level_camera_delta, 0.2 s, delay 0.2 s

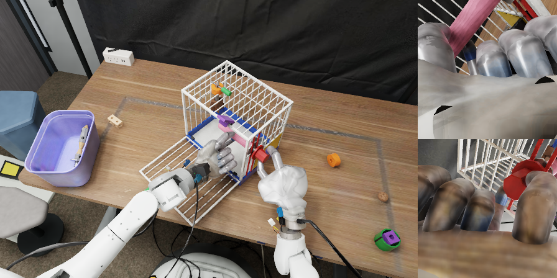R 162 702 452, -36 21 91, -48 79 -38, 28, tips -47 -151 218, -50 -200 220, -19 -163 137, 1 -168 131, 22 -172 125. L 76 702 532, 78 -42 46, 30 90 30, 21, tips -40 146 213, -42 191 217, -11 152 137, 10 155 132, 31 158 127. Camera 880, 0 80 60, 100 0 0

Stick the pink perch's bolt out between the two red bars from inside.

R498500503487500513478t500500500i500500500 L501500500500500500479i500500500
